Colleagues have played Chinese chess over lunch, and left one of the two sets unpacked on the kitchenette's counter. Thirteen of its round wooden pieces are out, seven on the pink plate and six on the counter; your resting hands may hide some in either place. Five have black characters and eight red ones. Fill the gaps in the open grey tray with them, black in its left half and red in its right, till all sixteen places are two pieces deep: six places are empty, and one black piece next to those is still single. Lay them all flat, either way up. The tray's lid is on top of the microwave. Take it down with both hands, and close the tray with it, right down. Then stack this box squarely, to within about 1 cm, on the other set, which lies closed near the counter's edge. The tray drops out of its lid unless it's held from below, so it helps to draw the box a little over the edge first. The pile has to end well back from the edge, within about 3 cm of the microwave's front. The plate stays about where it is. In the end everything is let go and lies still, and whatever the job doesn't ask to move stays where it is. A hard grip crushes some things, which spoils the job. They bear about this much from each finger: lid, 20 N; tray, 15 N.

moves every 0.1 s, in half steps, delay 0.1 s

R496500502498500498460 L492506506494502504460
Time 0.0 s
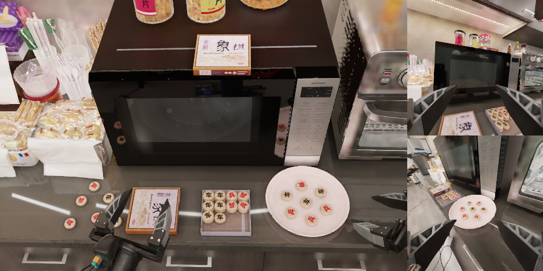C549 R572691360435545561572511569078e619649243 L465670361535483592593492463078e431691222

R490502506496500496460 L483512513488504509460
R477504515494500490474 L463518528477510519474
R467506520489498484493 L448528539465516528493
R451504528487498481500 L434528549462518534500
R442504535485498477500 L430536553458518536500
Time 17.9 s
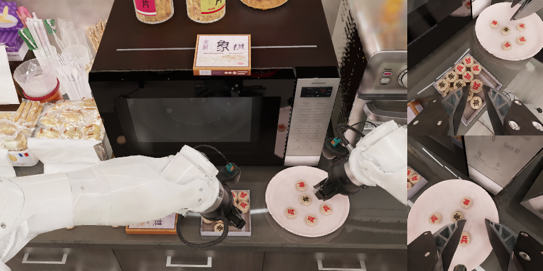C549 R559706384476591535581499558037e605621292 L506705369532591528568499426025e420617316

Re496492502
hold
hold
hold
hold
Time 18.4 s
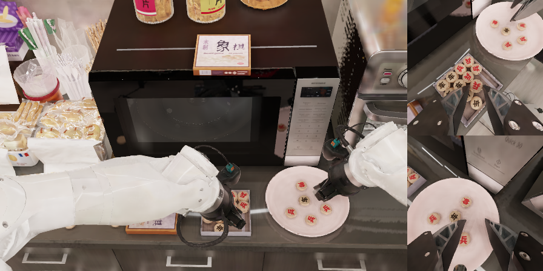C549 R559707384476591534581500558037e605621292 L506706369532590529568500426025e420616316

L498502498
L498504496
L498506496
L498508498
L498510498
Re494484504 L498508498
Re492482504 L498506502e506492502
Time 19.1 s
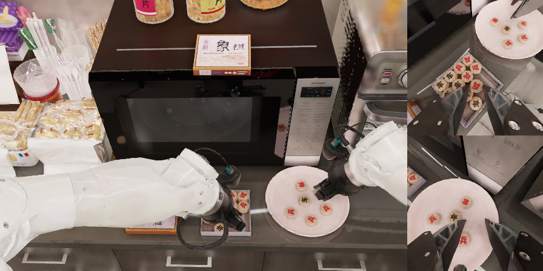C549 R559707384476591535582500558037e604620292 L506707368532590529568500426025e420617316

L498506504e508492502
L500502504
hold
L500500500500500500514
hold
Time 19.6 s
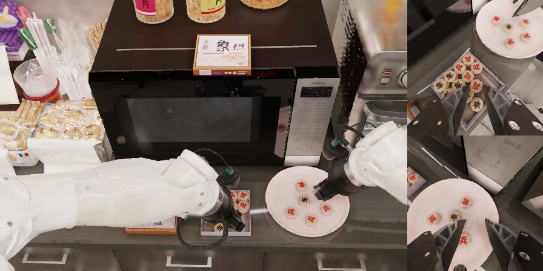C549 R559707384476591535581499558037e604619293 L506708369531591529568500426025e421616316

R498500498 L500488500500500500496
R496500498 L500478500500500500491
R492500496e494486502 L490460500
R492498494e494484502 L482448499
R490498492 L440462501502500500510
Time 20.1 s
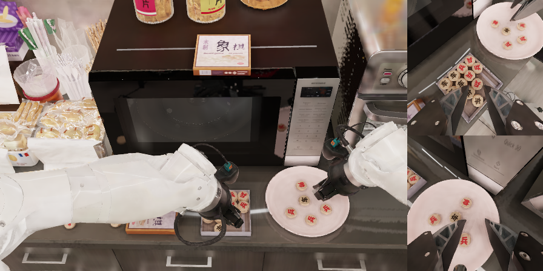C549 R558706384476591535582500558037e603617293 L504703369531591528568500426028e418614314

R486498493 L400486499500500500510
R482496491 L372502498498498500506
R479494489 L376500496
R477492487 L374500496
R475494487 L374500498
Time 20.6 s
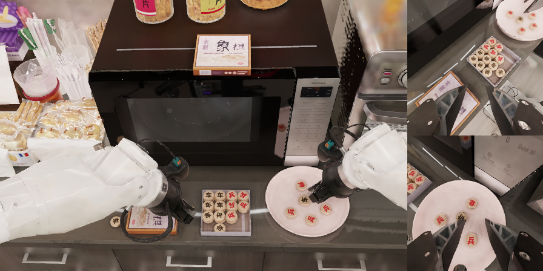C549 R555706382476591535582499558037e603616293 L478700369532590529567500426037e401613301

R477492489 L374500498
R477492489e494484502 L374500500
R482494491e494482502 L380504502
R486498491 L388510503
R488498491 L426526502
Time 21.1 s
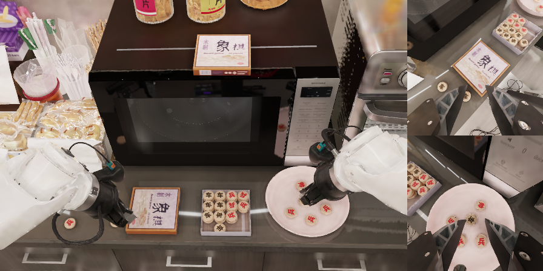C549 R550704379476591535582499558037e602614293 L447700369532591528567500426037e388616286

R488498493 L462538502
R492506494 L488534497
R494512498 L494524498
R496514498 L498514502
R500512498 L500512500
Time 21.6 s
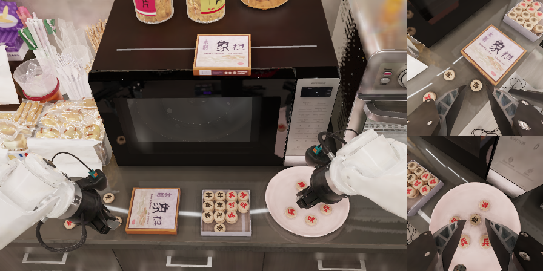C549 R548705378476591535582500558037e602614293 L439707369532590529568500426037e386618283

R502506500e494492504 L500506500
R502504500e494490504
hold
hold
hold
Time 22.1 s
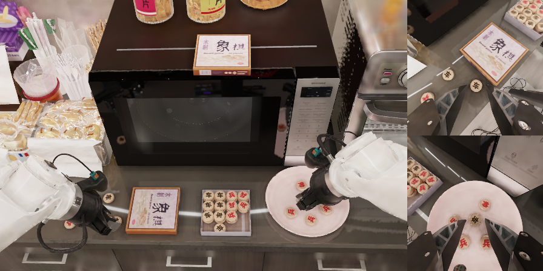C549 R548707378476591535582499558037e601613294 L439708369532590529568500426037e387619284

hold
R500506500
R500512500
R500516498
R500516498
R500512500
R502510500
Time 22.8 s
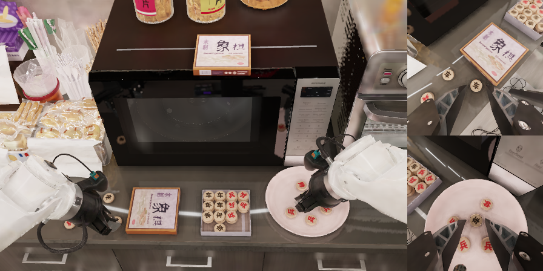C549 R548709378476591535582500558037e601614294 L439708369532590529568500426037e387619284

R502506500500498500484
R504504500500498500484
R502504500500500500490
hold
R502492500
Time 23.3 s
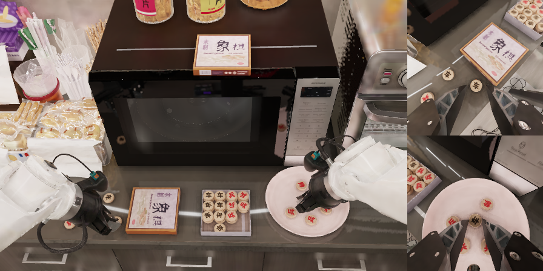C549 R548710378475590535581500559025e601614295 L439708369532590529568500426037e387619284

R502482498
R498458498500500500507
R494442498
R449450488
R409472472
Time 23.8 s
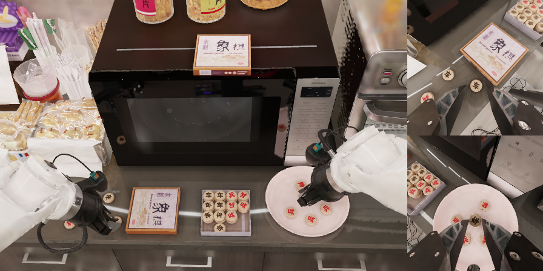C549 R547702378476591535582500558025e601611294 L439708369532590529568500426037e387619284

R380490458
R376496458
R372500456
R374500456
R380500460
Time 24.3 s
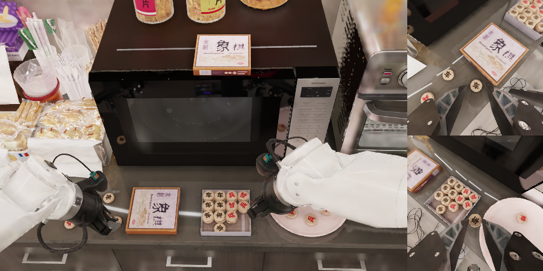C549 R519700369476591535582500557025e592609300 L439708369532590529568500426037e387619284

R386502461
R418512470e457520532
R445520479e473528523
R475522489
R488516497
